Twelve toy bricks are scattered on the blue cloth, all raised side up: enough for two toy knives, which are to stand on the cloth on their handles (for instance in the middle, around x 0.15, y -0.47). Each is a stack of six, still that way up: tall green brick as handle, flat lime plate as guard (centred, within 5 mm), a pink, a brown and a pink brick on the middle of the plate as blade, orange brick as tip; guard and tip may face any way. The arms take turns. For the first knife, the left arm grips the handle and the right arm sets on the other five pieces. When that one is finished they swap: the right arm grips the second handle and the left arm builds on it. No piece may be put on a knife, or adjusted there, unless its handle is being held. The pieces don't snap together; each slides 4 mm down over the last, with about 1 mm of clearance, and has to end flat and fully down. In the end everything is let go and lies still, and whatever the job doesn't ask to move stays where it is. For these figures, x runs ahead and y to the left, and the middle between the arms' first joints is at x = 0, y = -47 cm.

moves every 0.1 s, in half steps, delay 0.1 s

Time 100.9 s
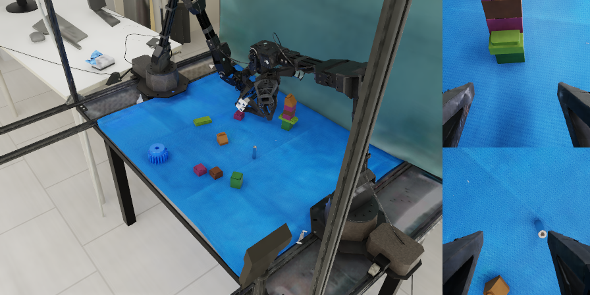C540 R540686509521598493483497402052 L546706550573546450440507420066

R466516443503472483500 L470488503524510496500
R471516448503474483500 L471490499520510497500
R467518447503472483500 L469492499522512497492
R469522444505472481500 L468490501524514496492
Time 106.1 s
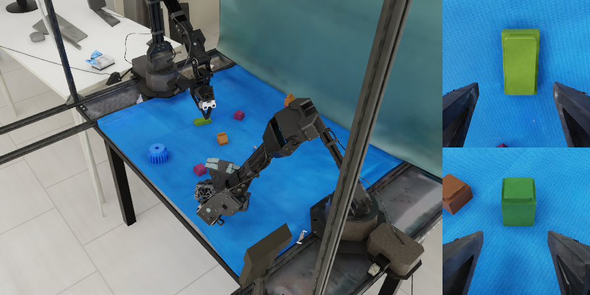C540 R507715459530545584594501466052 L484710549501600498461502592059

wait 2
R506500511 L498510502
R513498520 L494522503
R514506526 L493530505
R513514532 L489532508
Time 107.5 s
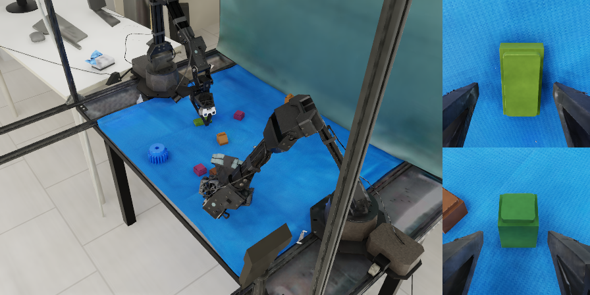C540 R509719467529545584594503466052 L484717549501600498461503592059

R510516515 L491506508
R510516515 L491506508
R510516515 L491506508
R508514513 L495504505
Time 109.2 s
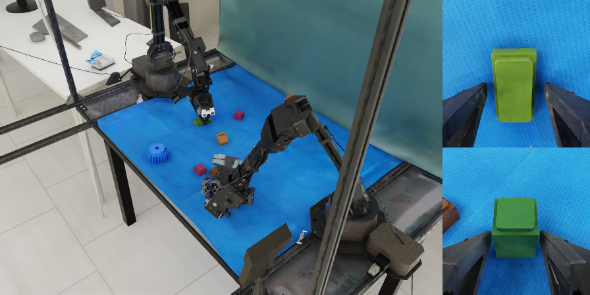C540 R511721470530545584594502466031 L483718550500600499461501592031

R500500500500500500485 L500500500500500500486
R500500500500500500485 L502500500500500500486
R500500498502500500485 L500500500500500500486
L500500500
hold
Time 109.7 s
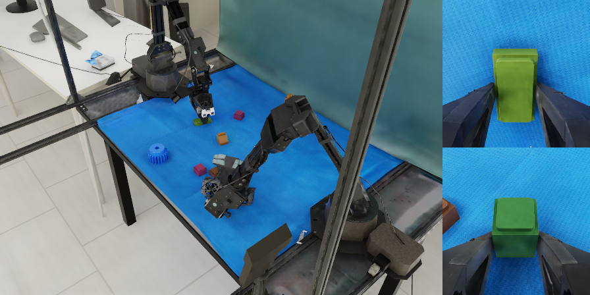C540 R511721470530544585594502466031 L483718550500600499461501592031

hold
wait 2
R502484500496498501490
R502468502490494502490
R507454507480484503490
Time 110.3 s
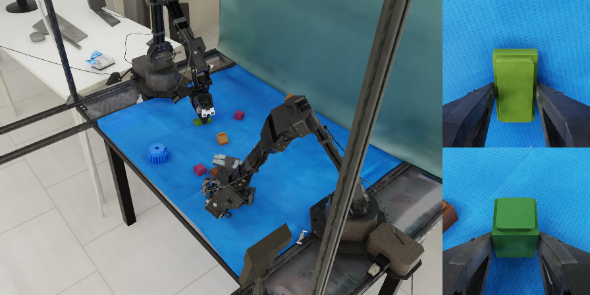C540 R511721470530545584594501466031 L483718550500600499461501592031

R510448511471476507490
R521454519469474509490
R526460524469474509490
R530466525473472508490
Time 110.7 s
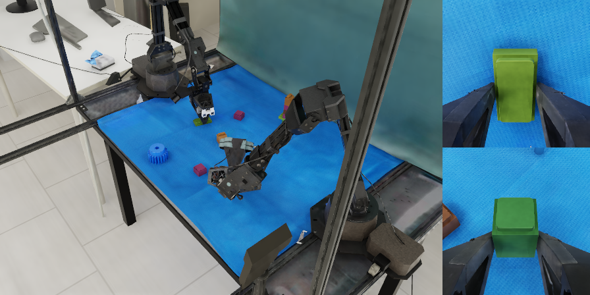C540 R514713470516561578598497482031 L483718550500600499461501592031

R530468525475474510490
R532472525480474511490
R533472527482474513490
R533476527486474512490
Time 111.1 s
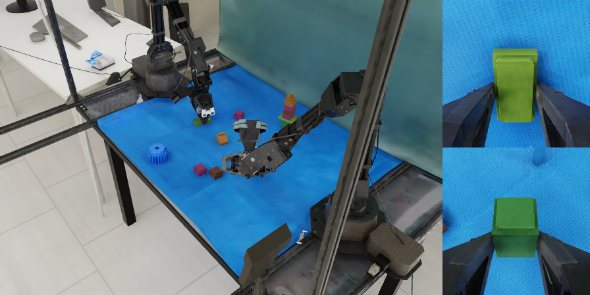C540 R521708473500572570600501499031 L483718550500600499461501592031

R531476527490476512490
R532478525492476511490
R533478527494476513490
R535480527498478512490
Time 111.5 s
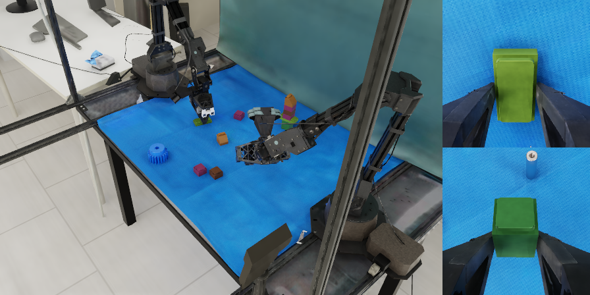C540 R527704477486576564599507513031 L483718550500600499461501592031

R533480527502480512490
R533482527504480510490
R531480529506482509490
R531482531507482507490
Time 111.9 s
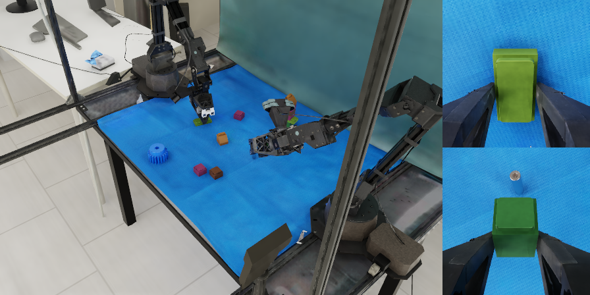C540 R534701482474573563596513524031 L483718550500600499461501592031

R530484534509484505490
R528486536511484504490
R526488538511484502490
R523492541510484500490
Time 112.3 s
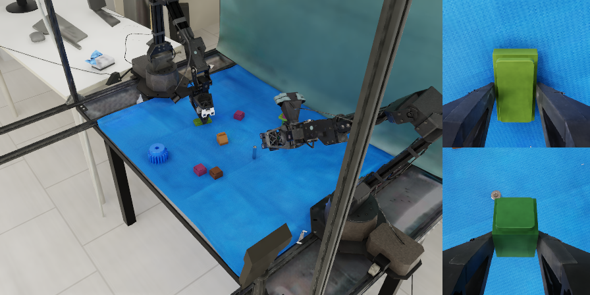C540 R540698488467569564593513534031 L483718550500600499461501592031

R521496543508484499490
R514504546508480497490 L502480498
R508508549506478497490 L504460497500504500490
R496506551506478501490 L521442480498510498490
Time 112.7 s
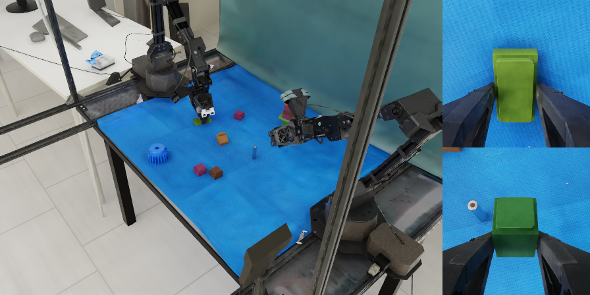C540 R544700493463568563590508544031 L482717550500600500461500592031

R488504551507480505490 L541434465497516496490
R486502541505484505490 L541444465497514496490
R482504539505482505490 L551456463498514498490
R480508542505478505490 L562466458498516498490
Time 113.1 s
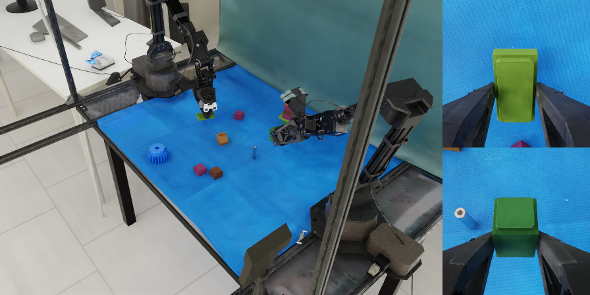C540 R544704499455567559583507556031 L488707545500600499470501595031

R482506537505480505490 L559474462498514498490
R480506540507478507490 L561476462498514498490
R478510540509474507490 L564478455498518498490
R481506535509480507490 L553482465498512498490
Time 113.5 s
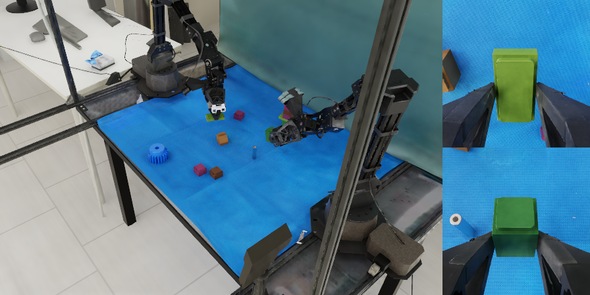C540 R541708503446566553574507567031 L497705538499600499481500598031

R481506535509478509490 L555482463498514498490
R478514538512474510490 L564480457498518498490
R483506533510482511490 L550480468497512496490
R485506533510482513490 L550480470497512496490
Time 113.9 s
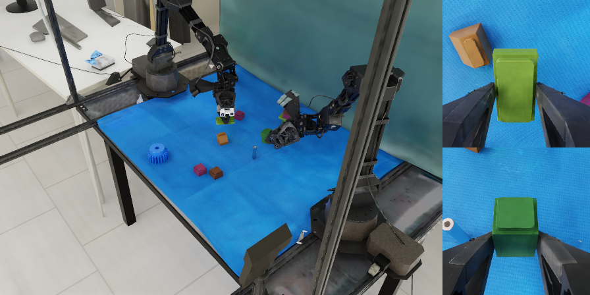C540 R540711506438563548565506576031 L504704532499600499489500599031

R482512537514476514490 L557478463497518496490
R484516537517472518490 L566478457498522498490
R485518535518474521490 L568476459498520498490
R488516528518478521490 L565474461497520496490
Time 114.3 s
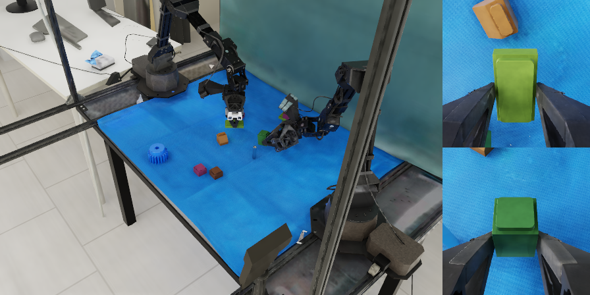C540 R537717509426554540550505586031 L514703524499600500502500600031

R492514526520480521490 L561474462495522497490
R495510521515488516490 L555474465495522497490
R499508518510496511490 L554474469497522496490
R498504514505500505490 L552474471497522496490
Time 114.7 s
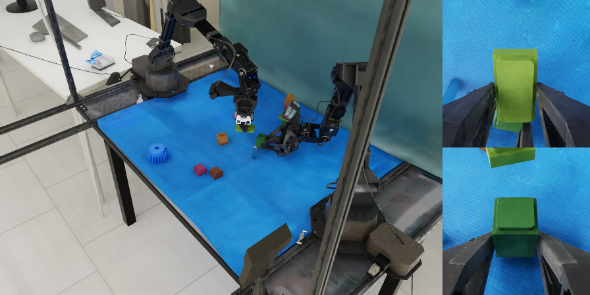C540 R536721510419546535541503591031 L522702518499600499516501599031

R498500514505500505490 L550476474497522496490
R500500512 L549478480495520497490
R502500512 L546478484495520497490
R502500510 L535478492495512497490
